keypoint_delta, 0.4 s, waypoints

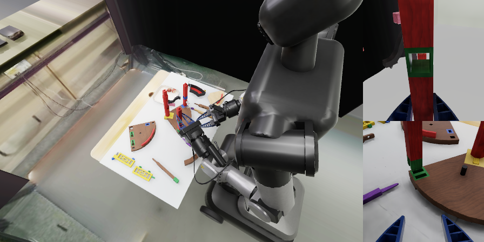R 103 849 493, -88 45 -18, -21 0 98, 40. L -10 704 454, -57 -14 81, -82 0 -57, 20. Camera 910, 0 86 51, 100 0 0

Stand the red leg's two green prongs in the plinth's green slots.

R500500500501500494499500503 L500506505517498512484499489
